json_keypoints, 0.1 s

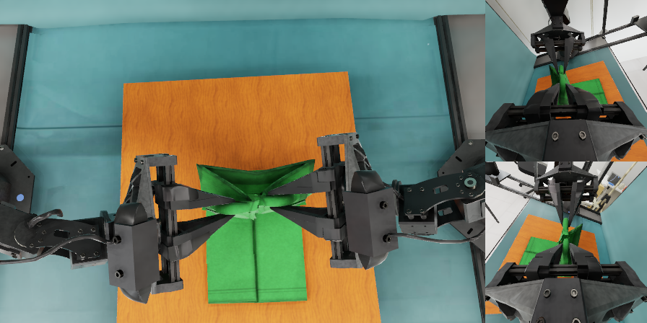R -49 -65 257, 8 88 -47, 93 11 35, 11. L -62 9 270, 19 -89 -41, -93 -2 -37, 12. Camera -148 -22 781, 28 1 -96, -1 -100 -1
{"right": {"points": [-58.2, -171.0, 312.8, -63.7, -67.1, 251.1, -34.5, -63.7, 262.1]}, "left": {"points": [-84.0, 115.6, 319.6, -76.2, 8.4, 264.0, -46.9, 9.1, 275.8]}}

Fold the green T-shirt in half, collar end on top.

{"right": {"points": [-90.9, -173.4, 299.1, -95.3, -69.6, 237.5, -70.3, -65.2, 249.5]}, "left": {"points": [-113.9, 110.9, 301.1, -103.8, 4.8, 244.2, -78.9, 4.3, 256.4]}}
